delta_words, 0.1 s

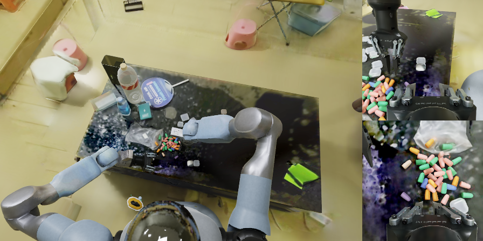R -16 1216 375, -20 98 4, 19 0 98, 20. L -105 1163 272, 82 58 3, 3 0 -100, 49. Camera 1253, -1 91 41, 100 1 0

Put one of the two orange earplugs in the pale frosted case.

R left 2 up 1 away 1 tipaway 0 close 1 L left 1 up 2 tipaway 0 open 1
